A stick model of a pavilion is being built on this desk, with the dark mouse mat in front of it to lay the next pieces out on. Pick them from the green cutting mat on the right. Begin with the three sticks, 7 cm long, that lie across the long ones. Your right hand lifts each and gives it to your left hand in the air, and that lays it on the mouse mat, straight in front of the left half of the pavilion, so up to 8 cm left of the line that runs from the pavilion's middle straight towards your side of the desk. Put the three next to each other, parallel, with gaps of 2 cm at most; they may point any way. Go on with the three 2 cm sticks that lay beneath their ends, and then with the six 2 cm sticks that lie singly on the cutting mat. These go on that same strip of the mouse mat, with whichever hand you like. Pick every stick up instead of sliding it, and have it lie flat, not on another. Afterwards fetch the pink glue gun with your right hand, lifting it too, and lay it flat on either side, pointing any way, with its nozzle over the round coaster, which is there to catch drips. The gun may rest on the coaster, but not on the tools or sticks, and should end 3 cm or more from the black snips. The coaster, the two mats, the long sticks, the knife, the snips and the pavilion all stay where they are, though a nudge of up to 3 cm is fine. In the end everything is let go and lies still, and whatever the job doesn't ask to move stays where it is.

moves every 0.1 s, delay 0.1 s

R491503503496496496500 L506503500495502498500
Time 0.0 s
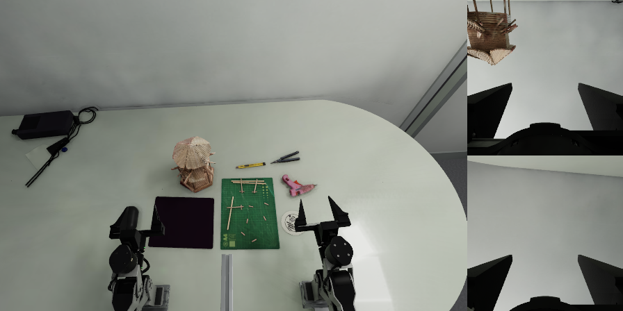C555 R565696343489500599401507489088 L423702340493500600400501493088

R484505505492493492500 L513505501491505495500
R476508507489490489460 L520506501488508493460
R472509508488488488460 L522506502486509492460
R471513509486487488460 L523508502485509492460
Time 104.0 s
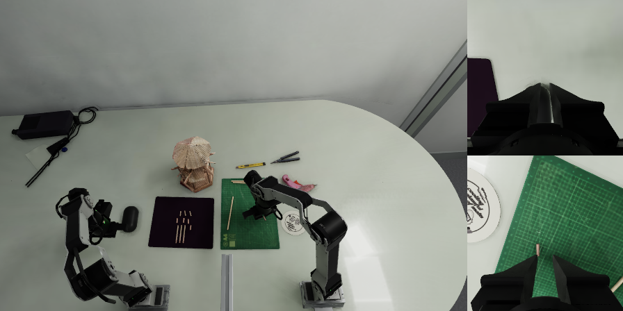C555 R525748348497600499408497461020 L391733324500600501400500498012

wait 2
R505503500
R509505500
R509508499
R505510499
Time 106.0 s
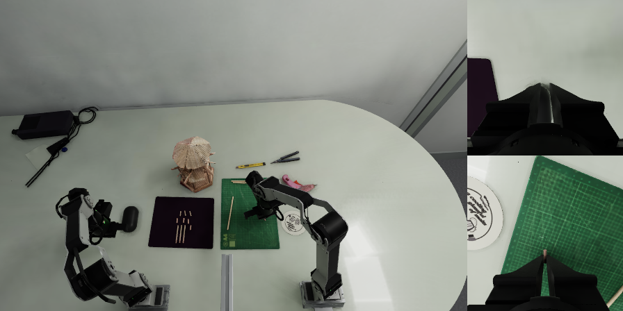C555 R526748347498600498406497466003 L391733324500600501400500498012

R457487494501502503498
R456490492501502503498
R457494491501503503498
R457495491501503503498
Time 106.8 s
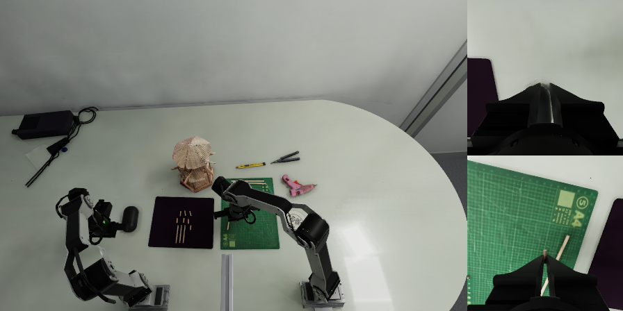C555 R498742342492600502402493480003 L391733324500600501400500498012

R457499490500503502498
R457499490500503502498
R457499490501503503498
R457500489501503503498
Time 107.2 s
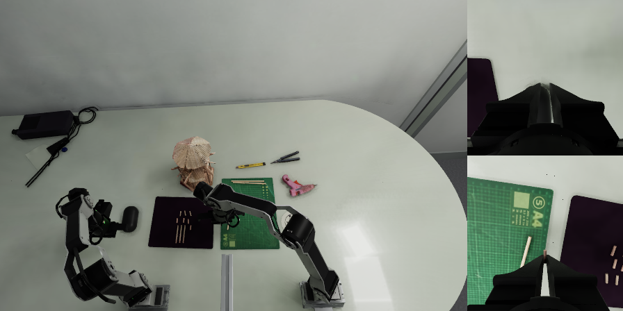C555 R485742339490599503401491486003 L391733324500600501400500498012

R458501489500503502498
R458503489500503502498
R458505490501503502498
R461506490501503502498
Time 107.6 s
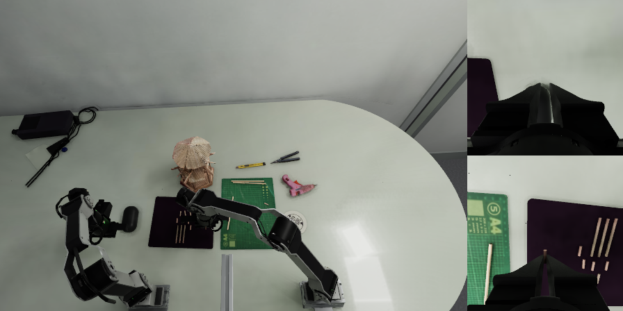C555 R469742336487599505401487493003 L391733324500600501400500498012

R473505492
R478507493500501501498
R480508494500503501498
R480509495
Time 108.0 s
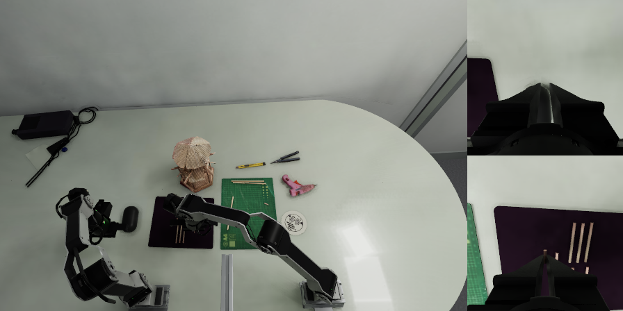C555 R460745334486599506401486496003 L391733324500600501400500498012

R484508494500501501498
R489508495
R493507497
R494506498
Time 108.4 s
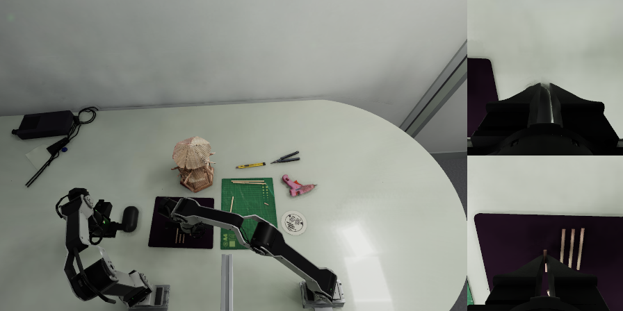C555 R456749333486599506401486499003 L391733324500600501400500498012

R495505498
R494505498
R495506498
R496505498
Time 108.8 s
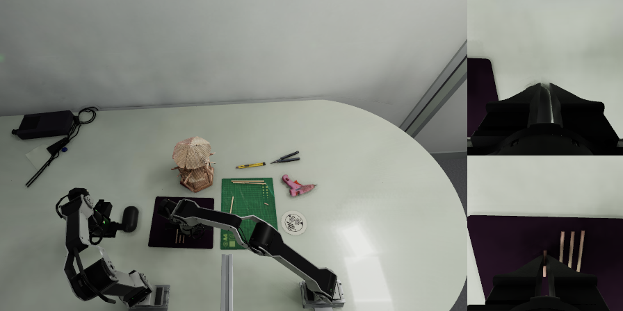C555 R455751333485599506401485499003 L391733324500600501400500498012

R496502498
R497499498
R497499498
R497499498
R497499498
R497500498
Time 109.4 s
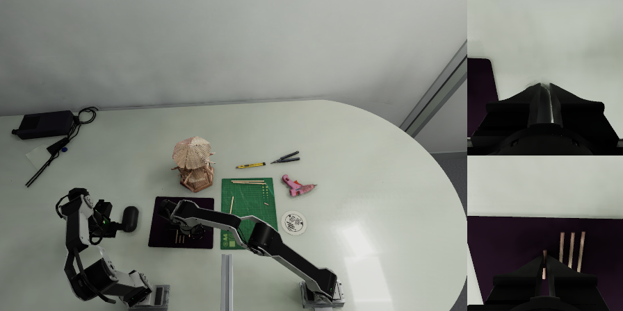C555 R454752333485599506401485499003 L391733324500600501400500498012

R497500498
R498500498
R498500498
R498500498
R499500498
hold
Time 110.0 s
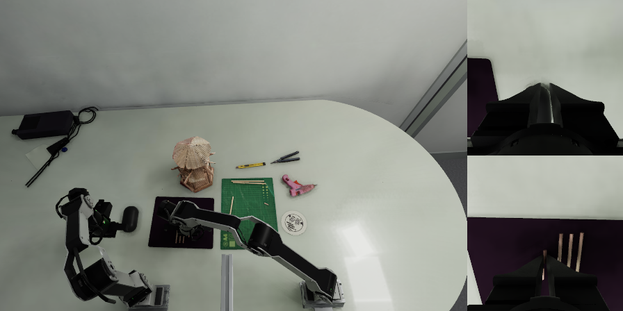C555 R454752332485599507401485499003 L391733324500600501400500498012

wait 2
R500500500500501500514
R500500500500501500510
R501500500500500500507
R503500501
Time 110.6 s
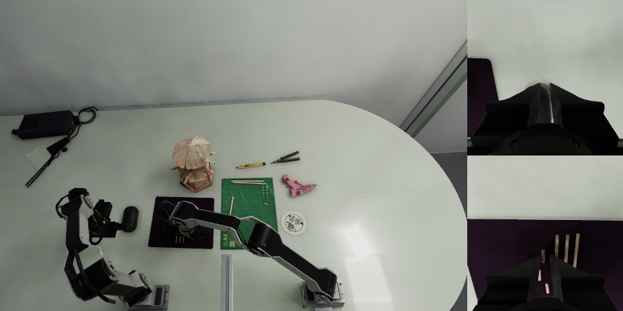C555 R453752332484598507401484499012 L391733324500600501400500498012

R502500501
R502500502
R502495502
R502491501
R509484504500498499500
R514477508500497500500
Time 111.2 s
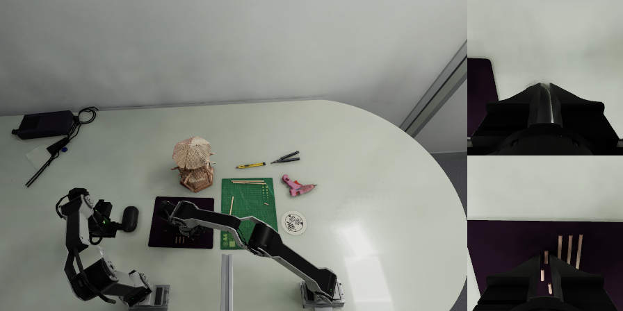C555 R454752331485599506401485499012 L391733324500600501400500498012

R524477513501493500500
R531481517501489500500
R536486518500488499508
R536488520501489499508
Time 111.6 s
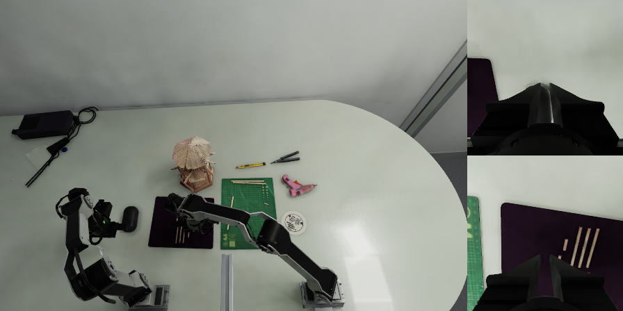C555 R463745335487599504402488484014 L391733324500600501400500498011

R536490520501489500505
R536492519501489500500
R536493519501489499500
R536493519501489499500
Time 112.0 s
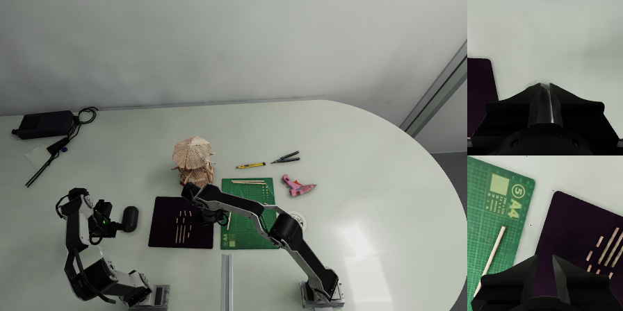C555 R476743341489599501406490466020 L391733324500600501400500498011

R536494519501489500500
R537495520501489500500
R537496520501489499500
R537496519501489499500
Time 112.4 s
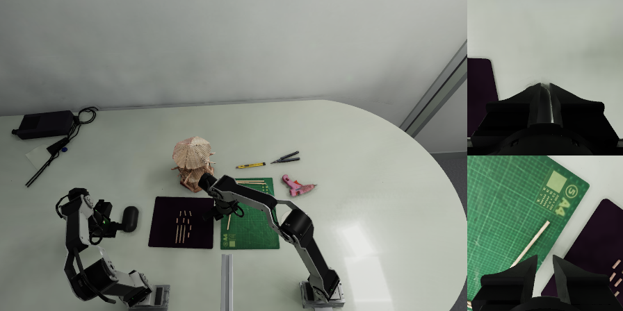C555 R489742347491600500415492449020 L391733324500600501400500498011

R537497519501489499500
R538498519501489499500
R538499519501490499500
R538500519501490499500
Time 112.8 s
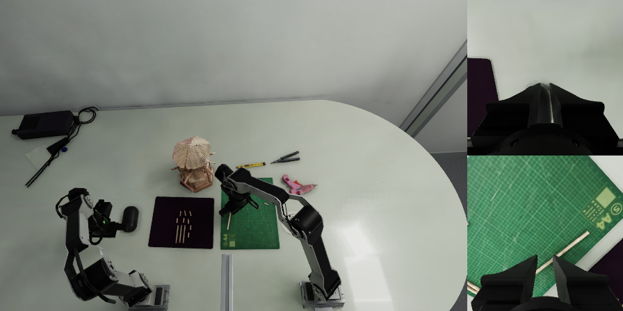C555 R501742352493600498424493435020 L391733324500600501400500498011

R538501519501489499500
R537501519502489499500
R525500514502495499500
R522501512501496499500
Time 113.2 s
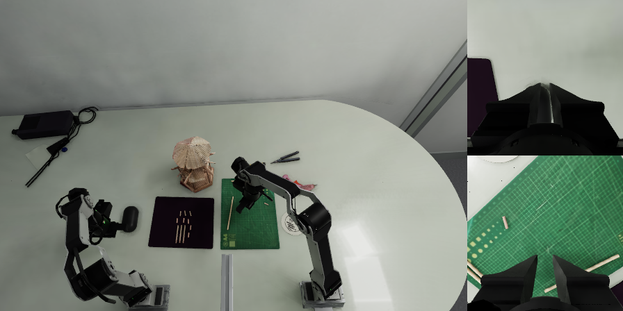C555 R514743358495600497438494422020 L391733324500600501400500498011

R521502512501493499500
R522503511501494499500
R517502509501497499500
R513503508501497499500
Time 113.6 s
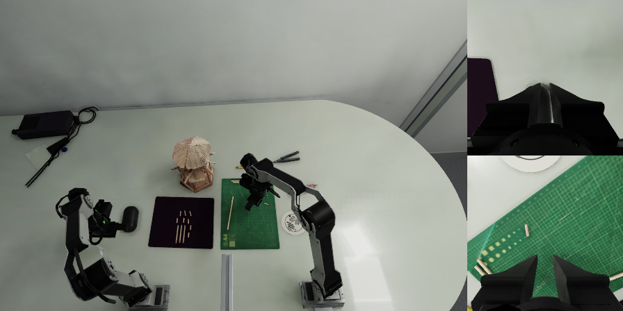C555 R521744361496600497445495417020 L391733324500600501400500498011

R510505507502496500500
R510506507501497500500
R510505505501497499500
R509504505501497499500
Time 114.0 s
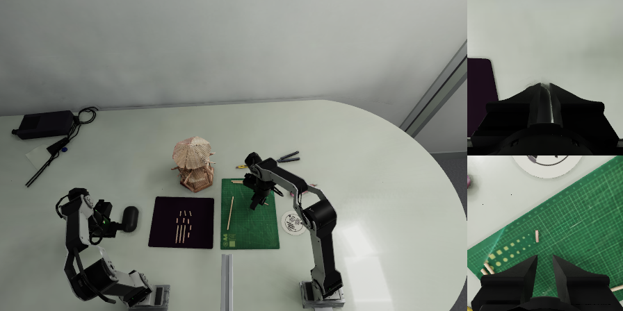C555 R525746363497600497449496414020 L391733324500600501400500498011

R508505505
R508505505501498500500
R507504505501497499500
R504502504
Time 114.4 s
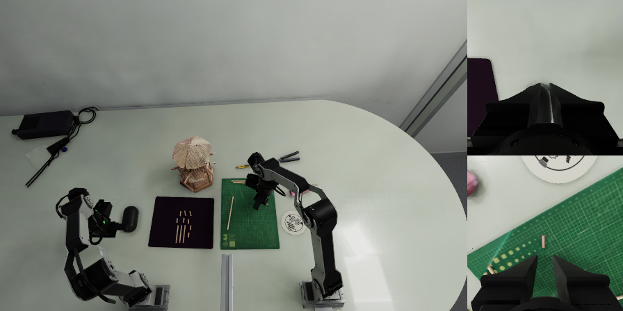C555 R527747364498600497453497412020 L391733324500600501400500498011

R502501503
R501500503
R501499503
R501499503
R501500503
